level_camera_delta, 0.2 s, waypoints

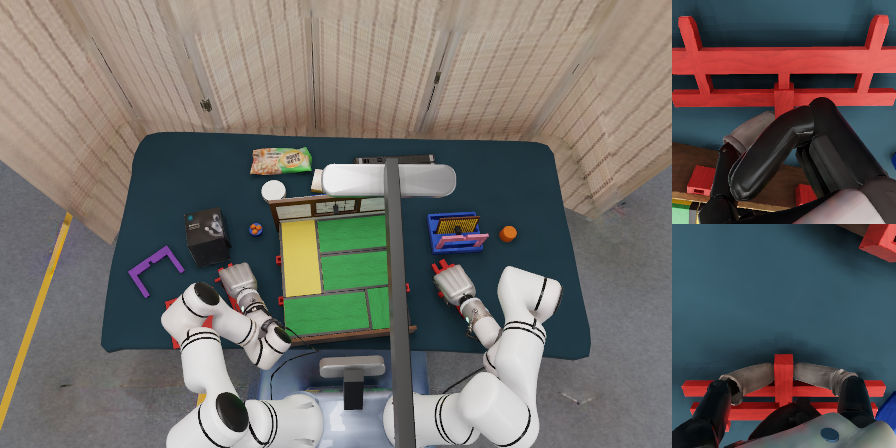R 322 1212 312, 6 100 4, -45 0 89, 14, tips 14 96 114, 4 115 148, -8 77 94, -25 82 77, -43 75 77. L -239 1211 328, 25 96 13, -44 0 90, 14, tips 17 97 112, 44 111 139, 34 76 79, 51 74 70, 61 80 51. Camera 1238, 1 92 40, 100 -1 0

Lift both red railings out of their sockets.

R500512499500501499486t500500500i500500500l500500500 L500512499500501502486t500500500i500500500m500500500
